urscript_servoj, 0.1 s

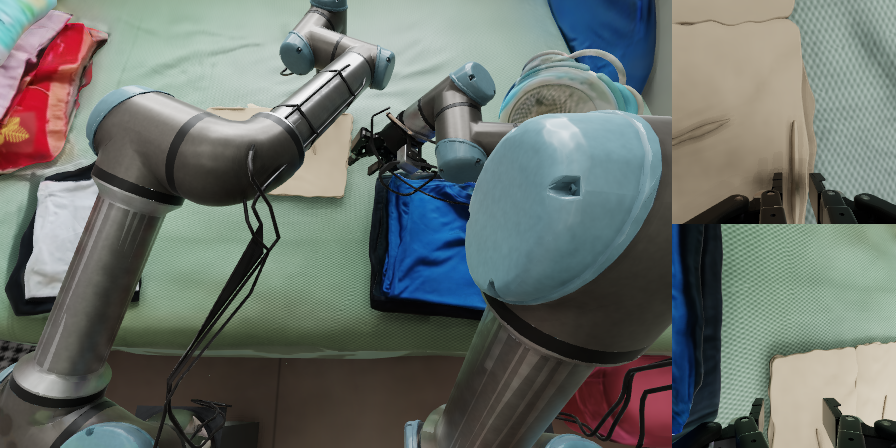R joints 86 -64 110 -137 -55 2, 580 -38 111, 5 57 -82, 7 82 57, 52. L joints 64 -27 44 -107 -90 73, 825 36 35, 0 -1 -100, 99 -15 0, 25. Camera 79 0 814, 45 2 -89, 2 -100 -1
servoj([1.5068, -1.1193, 1.9126, -2.3841, -0.9628, 0.0323]) # right
rq_move(105) # right
servoj([1.1146, -0.4668, 0.7638, -1.8652, -1.5751, 1.2705]) # left
rq_move(182) # left

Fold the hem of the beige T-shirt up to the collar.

servoj([1.5068, -1.1193, 1.9117, -2.3832, -0.9628, 0.0323]) # right
rq_move(102) # right
servoj([1.1148, -0.4697, 0.7703, -1.8692, -1.5752, 1.2706]) # left
rq_move(184) # left
